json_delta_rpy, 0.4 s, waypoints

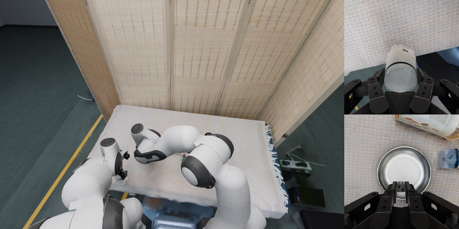R 439 205 92, 11 -1 -99, 2 -100 1, 15. L 250 349 117, -16 7 -98, -37 -93 0, 55. Camera -59 -11 1091, 64 4 -76, 5 -100 -1

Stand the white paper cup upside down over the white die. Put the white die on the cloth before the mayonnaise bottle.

{"right": {"position": {"x": -67.8, "y": -78.1, "z": -9.3}, "rotation": {"roll": 0.0, "pitch": 0.0, "yaw": -8.5}, "grip": 0.00}}
